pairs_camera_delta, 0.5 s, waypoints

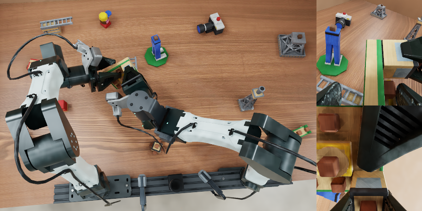R -85 -101 757, -38 -78 50, -31 -40 -86, 31. L -137 -116 780, 91 -23 36, 39 78 -49, 47. Camera 883, -1 -31 -95

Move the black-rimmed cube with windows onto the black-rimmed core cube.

R: position x=+0 y=+0 z=+0 rotation rx=+0.0 ry=+0.1 rz=-0.1 grip=-16 | L: position x=+6 y=+4 z=-5 rotation rx=-0.5 ry=+0.4 rz=+0.4 grip=-1
